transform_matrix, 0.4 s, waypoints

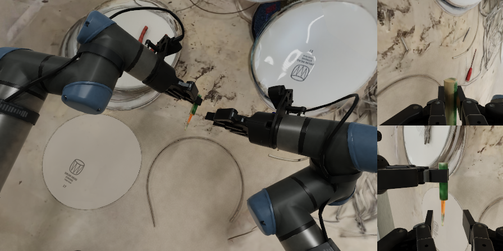R 558 -102 309, 27 74 -61, -21 -58 -79, 38. L 623 -54 266, -25 -70 -67, -22 -64 74, 15. Camera 459 -41 794, 17 1 -99, 2 -100 -1
right matrix: 0.939 -0.211 0.271 0.558 -0.343 -0.577 0.741 -0.102 0.000 -0.789 -0.614 0.309; gripper: 0.038
left matrix: 0.943 -0.219 -0.251 0.623 -0.333 -0.637 -0.695 -0.054 -0.008 0.739 -0.674 0.266; gripper: 0.015

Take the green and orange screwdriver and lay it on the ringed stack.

right matrix: 0.941 -0.201 0.271 0.558 -0.338 -0.576 0.745 -0.101 0.006 -0.793 -0.610 0.310
left matrix: 0.953 -0.283 -0.110 0.751 -0.303 -0.875 -0.378 0.091 0.011 0.394 -0.919 0.181; gripper: 0.000
